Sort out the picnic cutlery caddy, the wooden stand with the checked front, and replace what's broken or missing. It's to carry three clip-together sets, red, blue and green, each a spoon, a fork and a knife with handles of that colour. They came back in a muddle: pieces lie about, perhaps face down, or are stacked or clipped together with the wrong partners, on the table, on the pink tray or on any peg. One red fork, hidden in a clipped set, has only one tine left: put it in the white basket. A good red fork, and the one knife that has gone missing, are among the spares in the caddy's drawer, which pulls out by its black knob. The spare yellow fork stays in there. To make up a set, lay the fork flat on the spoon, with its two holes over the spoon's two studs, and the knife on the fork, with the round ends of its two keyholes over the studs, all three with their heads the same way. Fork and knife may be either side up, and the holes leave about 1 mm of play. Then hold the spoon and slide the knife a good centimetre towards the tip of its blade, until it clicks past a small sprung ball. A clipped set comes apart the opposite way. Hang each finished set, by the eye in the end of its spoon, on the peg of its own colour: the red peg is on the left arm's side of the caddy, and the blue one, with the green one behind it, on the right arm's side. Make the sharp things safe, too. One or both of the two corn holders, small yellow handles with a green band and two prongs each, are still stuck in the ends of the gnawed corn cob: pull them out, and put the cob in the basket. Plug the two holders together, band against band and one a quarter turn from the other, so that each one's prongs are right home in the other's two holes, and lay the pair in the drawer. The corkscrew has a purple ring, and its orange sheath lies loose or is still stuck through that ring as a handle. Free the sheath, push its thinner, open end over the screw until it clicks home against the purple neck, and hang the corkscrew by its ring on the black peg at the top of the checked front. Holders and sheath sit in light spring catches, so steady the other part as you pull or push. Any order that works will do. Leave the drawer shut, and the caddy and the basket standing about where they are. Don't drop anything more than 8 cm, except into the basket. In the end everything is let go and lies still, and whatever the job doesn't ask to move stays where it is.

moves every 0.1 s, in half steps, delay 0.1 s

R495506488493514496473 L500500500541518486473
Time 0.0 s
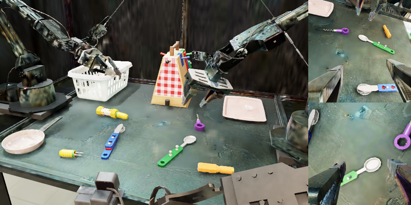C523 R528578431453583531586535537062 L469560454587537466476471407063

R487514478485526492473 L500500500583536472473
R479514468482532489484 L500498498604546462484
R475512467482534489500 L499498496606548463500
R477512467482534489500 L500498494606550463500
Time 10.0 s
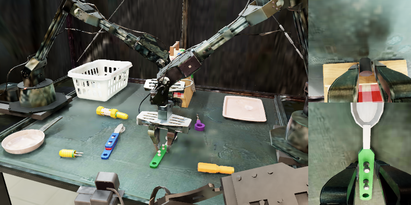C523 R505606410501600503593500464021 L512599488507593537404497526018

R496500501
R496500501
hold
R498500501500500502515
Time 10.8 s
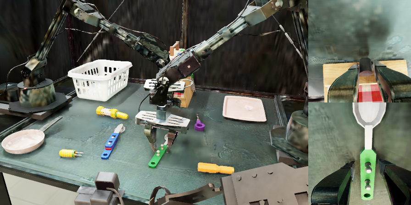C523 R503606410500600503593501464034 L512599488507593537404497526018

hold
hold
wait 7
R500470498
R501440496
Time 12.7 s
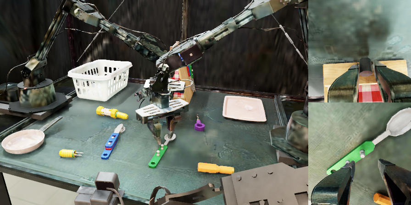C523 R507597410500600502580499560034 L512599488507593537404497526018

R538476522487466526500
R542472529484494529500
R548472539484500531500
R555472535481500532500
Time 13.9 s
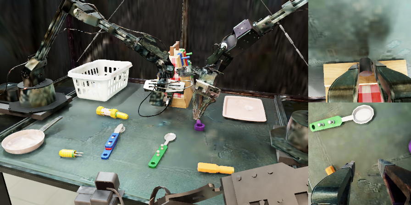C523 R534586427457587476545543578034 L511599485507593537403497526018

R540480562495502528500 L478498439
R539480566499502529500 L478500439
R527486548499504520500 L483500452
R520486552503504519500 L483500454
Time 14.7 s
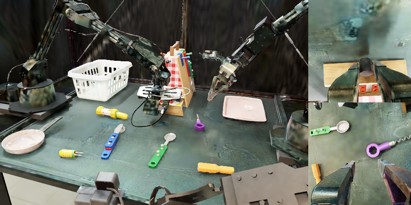C523 R546580449435573481531549582034 L507599467507593537403497526018

R500488574516504518500 L480500448
R502486589521506522500 L478500439
R503486594521506522500 L477500434
R503486594521506522500 L479500437
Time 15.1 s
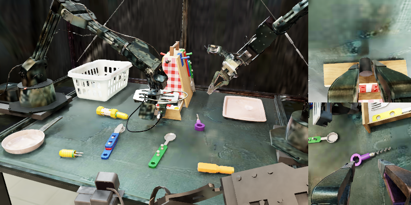C523 R547579461427568489526542587034 L504599459507593537404497526018

R502484591521508522500 L482500440
R502486591521508522500 L489500460
R502484591521506522500 L495502480
R504486592521506522500 L499502496
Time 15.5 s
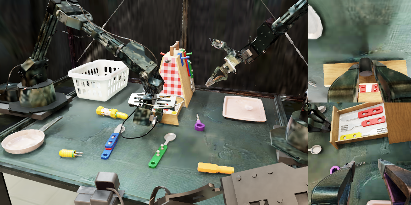C523 R548577476420560500523532592034 L501599450507593537404497527018

R505484594523508522500
R505482596523508522500
R505482594521508522500
R505482594521506522500
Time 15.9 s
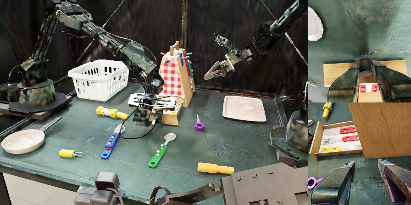C523 R549575491414549509522520595034 L501599450507593537404497527018

R505482594523506524500
R508482593523506524500
R508482591523506522500
R506482582520506519500
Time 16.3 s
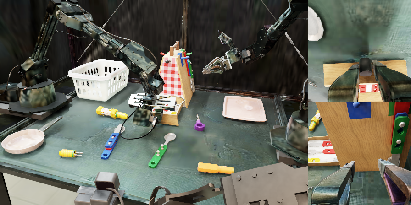C523 R550573506408537517521509597034 L501599449507593537404497527018

R505484571518506519500
R506484559515506516500
R505486547511504513500
R496490534508504508500
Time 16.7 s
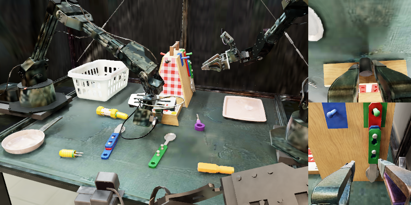C523 R550572516406527521523502597034 L501599449507593537404497527018

R486494521505504505500
R482496516
R478496513
R477494511
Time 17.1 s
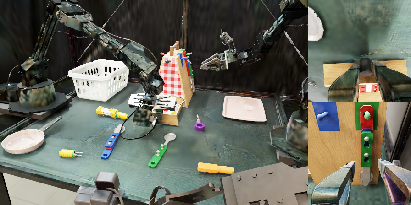C523 R549572519406525523524500597034 L501599449507593537404497527018

R479496509
R477496509
R483496508
R490494508
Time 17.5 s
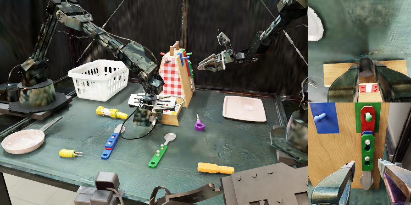C523 R546573520406525523524500597034 L501599449507593537404497527018

R492492506
R494492507
R494492507
R494492507
R495494505
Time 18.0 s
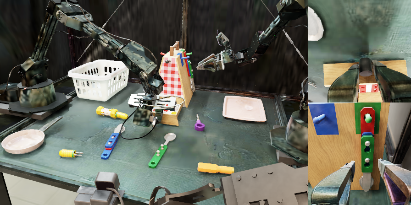C523 R546572520406524524524500597034 L501599449507593537404497527018

R495496503
hold
hold
hold
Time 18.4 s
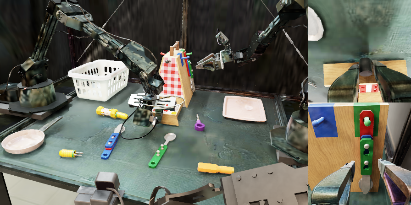C523 R545572521406523524525500597034 L501599449507593537404497526018

hold
R488502505 L500500498501500502519
R477502509500498502500 L500500500501500502519
R473504510 L500500500502502500515
R479504509
R484502506 L498504501
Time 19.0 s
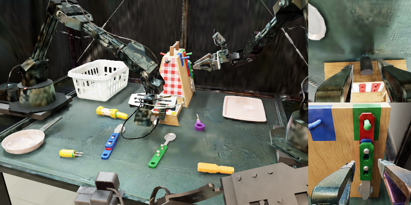C523 R542572522405523523523499597034 L501599449507593536403497525035

R486502507 L498502501
R484504504 L496502501
R484504504
R484504504 L498502501
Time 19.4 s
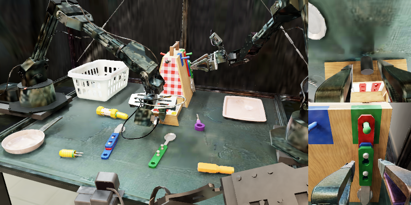C523 R539573523405523523523499597034 L501599449507593537403497525035

R489500503
R493498502
hold
hold
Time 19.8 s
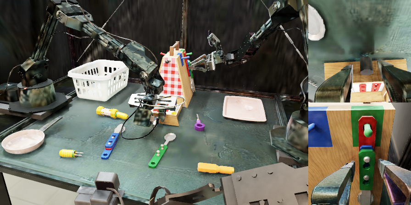C523 R537573523405523523523499597034 L501599449507593537403497526035

hold
R501498502500500502465 L495476488
R500500500500500500465 L488448474498500501500
R502500500500500500479 L491440471
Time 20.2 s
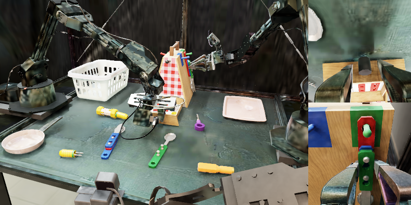C523 R537573523405522523523500597020 L500598449505592538404495526035

R502498500500500500480 L478442457488500497500
R502498500500500500480 L463452449482496498500
L454460447480494499500
L444468445478492498500
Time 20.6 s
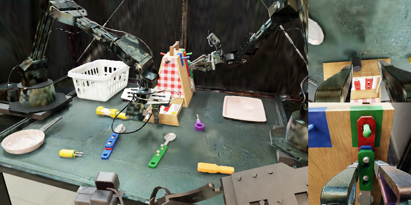C523 R537573523405522523523500597020 L494592442503594533404494526035

L440474444477492500500
L440476444477492500500
L440478444477492500500
L438478443475490502500
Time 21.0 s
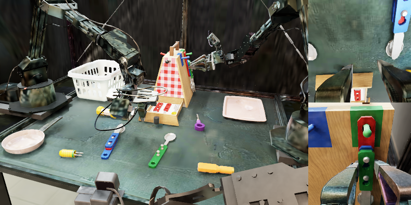C523 R537573523405522523523500597020 L484590433500598522403495523035

L440478444475490502500
L443478447477492502500
L448480452479492501500
L457482458484492500500
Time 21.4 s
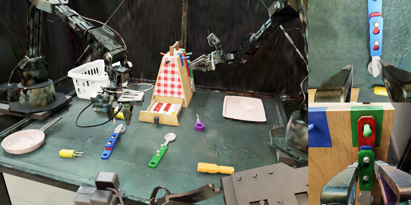C523 R537573523405522523523500597020 L473589424496600509402495520035

L464484464485494500500
L472486472487494501500
L486496482490496499500
L496502491494496499500
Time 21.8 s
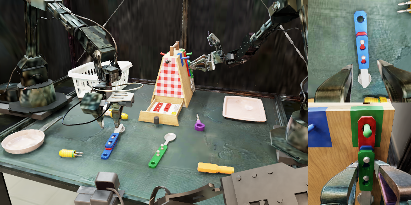C523 R537573523405522523523500597020 L466588419495600502402494518035

L501506496497496497500
L500508498
L503512497
L501514496
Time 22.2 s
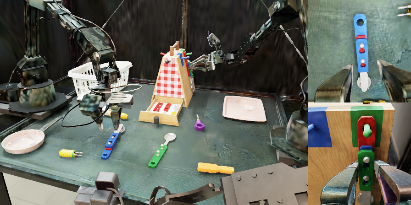C523 R537573523405522523523500597020 L466590418496600501402496518035

L500516498
L499512498
L499506498
L499504498
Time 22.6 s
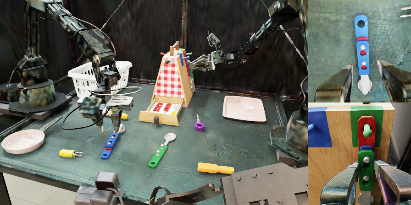C523 R537573523405522523523500597020 L466591418496600500402496518035

L500504498
L500504498
hold
hold
hold
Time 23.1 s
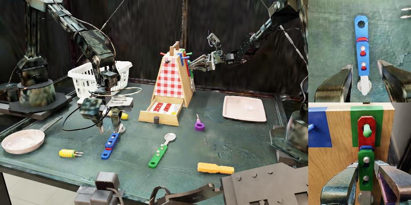C523 R537573523405522523523500597020 L466592418496600501402496517035

hold
R508496500 L502514500
R513494499 L502526500
R516490500 L501530502
R518488501 L501526502
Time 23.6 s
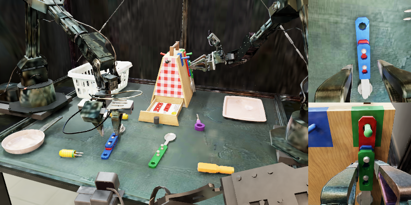C523 R538573523405522522523500597020 L466595417496600500401496517035

R514490501 L501520502
R510492501 L501520504
R506494500 L501518504502500499500
R506494500 L501518502
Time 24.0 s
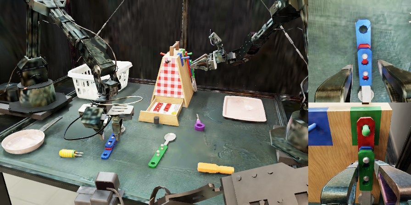C523 R539573523405523522522500597020 L467598417496600500401496517035

R506494500 L501518502
R506494500 L500512502
R504496501 L499506504
hold
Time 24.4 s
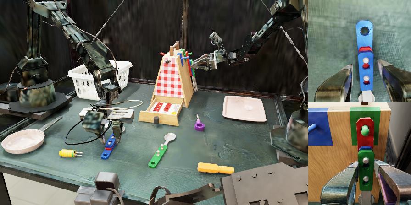C523 R540572523405523522523500597020 L467601417497600501401497516035

hold
hold
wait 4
R505496497 L500500500500500500465
R512494495 L500500500500500500465
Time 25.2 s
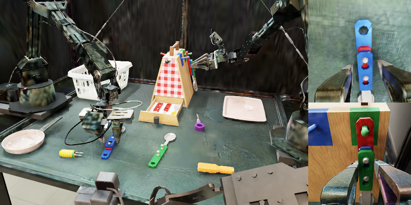C523 R540572523405522523523500597020 L467601418497600501401497517029

R520494493 L500500500500500500479
R524496494 L500500500500500500479
R527496492 L500500500500500500479
R523496491
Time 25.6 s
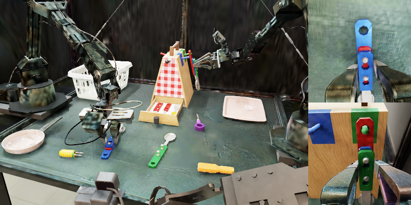C523 R543571522405522523523500597020 L467601418497600501401496517022

R518498494
R516500494
R514500493
R516500494
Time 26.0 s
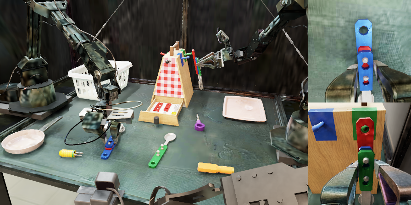C523 R546570521405522523523500597020 L467601418497600501401496517022

R518500494
R518500494
R514500495
R507502498
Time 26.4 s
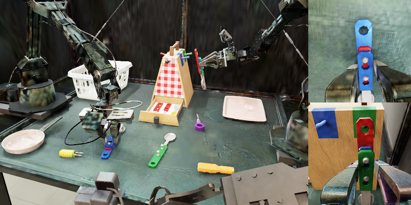C523 R549569520405522523524500597021 L467601418497600501401496517022

hold
R500504498
R500504498
R500504498
hold
L513484507
L523468514
L526476511
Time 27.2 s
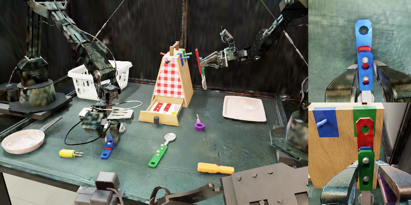C523 R549569520405522523523500597021 L466601418496600502402495517022

L527486507
L524496502
L521502499
L520506501
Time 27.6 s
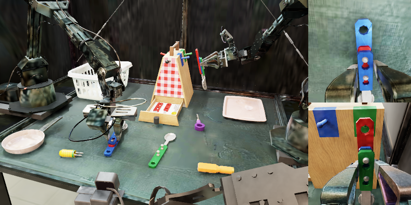C523 R549569520405522523523500597021 L469600420495600502402495517022

L520510503
L518504501
L516500500
L514500501
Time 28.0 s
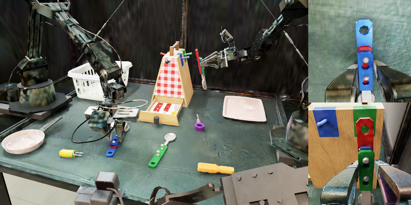C523 R549569520405522523523500597021 L470601420496600502402496517022

L512500501
L512500501
L510500502
L506500501
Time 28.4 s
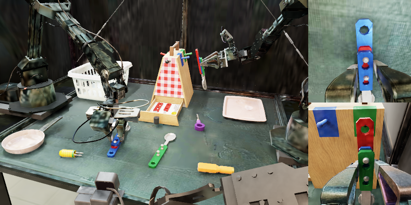C523 R549569520405522523523500597021 L471601420496600501401496517022

L504500501
hold
L500500500498500500515
L500500500498500500515
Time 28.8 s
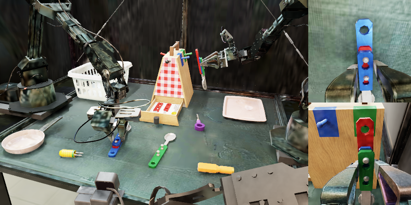C523 R549569520405522523523500597021 L471601420497600501401497517022

L500500498498500500512
L496500499
L494500499
L496500499
